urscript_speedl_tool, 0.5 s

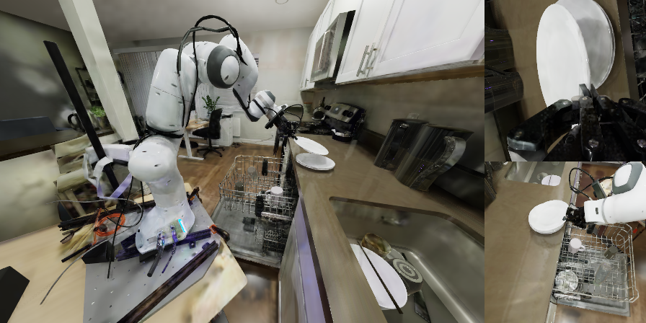R 322 237 792, 64 66 -39, -57 75 32, 5. Camera 362, 1 45 89, 100 -1 0

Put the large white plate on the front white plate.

speedl(in_tool([0.021, 0.035, 0.093, 0.08, -0.01, 0.03]), a=5)
rq_move(255)
